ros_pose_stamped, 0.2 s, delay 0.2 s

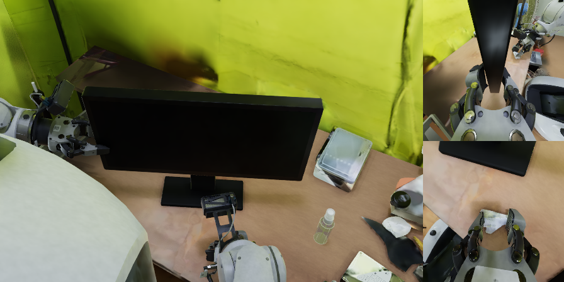R 371 -117 18, 52 33 -79, 52 -85 -1, 50. L 433 178 185, 28 -94 -19, -96 -28 -2, 31. Camera -44 -228 863, 62 22 -76, 33 -94 0
right_pose: {position: {x: 0.3715, y: -0.1169, z: 0.0182}, orientation: {x: -0.910, y: -0.253, z: -0.314, w: 0.093}}
right_gripper: {position: 0.0502}
left_pose: {position: {x: 0.4329, y: 0.1778, z: 0.1852}, orientation: {x: 0.615, y: -0.466, z: 0.513, w: 0.376}}
left_gripper: {position: 0.0306}

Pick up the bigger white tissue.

right_pose: {position: {x: 0.3744, y: -0.1267, z: 0.0176}, orientation: {x: -0.864, y: -0.384, z: -0.297, w: 0.131}}
right_gripper: {position: 0.0469}
left_pose: {position: {x: 0.4310, y: 0.1760, z: 0.1832}, orientation: {x: 0.614, y: -0.469, z: 0.510, w: 0.378}}
left_gripper: {position: 0.0247}
